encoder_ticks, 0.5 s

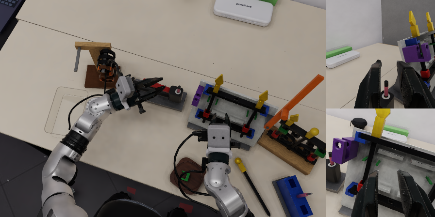R joints -37 -31 17 -36 49 58 -39, 371 -90 171, 97 18 -18, 22 -95 21, 23. L joints -40 40 -21 22 -50 -8 -39, 406 88 177, 63 -76 16, -77 -64 -4, 19. Camera 75 -34 922, 34 12 -93, 32 -95 0
1623,1698,2237,1637,2611,2713,1606,23,1587,2503,1808,2296,1477,1961,1607,19

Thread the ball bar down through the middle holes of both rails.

1517,1337,2263,1767,2722,2864,2119,33,1587,2503,1808,2296,1477,1961,1607,19
